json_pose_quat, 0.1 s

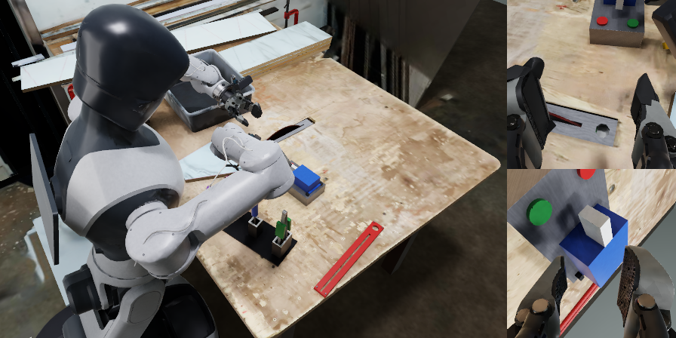R 497 2 95, 73 -22 -64, 65 -2 76, 40. L 502 222 147, 32 -90 -30, -94 -34 0, 61. Camera -51 -719 1037, 35 59 -73, 86 -51 0
{"right": {"position": [0.497, 0.002, 0.095], "rotation": [0.360, 0.680, 0.599, 0.222], "gripper": 0.040}, "left": {"position": [0.502, 0.222, 0.147], "rotation": [0.339, 0.659, -0.466, 0.483], "gripper": 0.061}}

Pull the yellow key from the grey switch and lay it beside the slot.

{"right": {"position": [0.503, 0.014, 0.092], "rotation": [0.387, 0.643, 0.625, 0.214], "gripper": 0.039}, "left": {"rotation": [0.339, 0.659, -0.467, 0.483], "gripper": 0.060}}
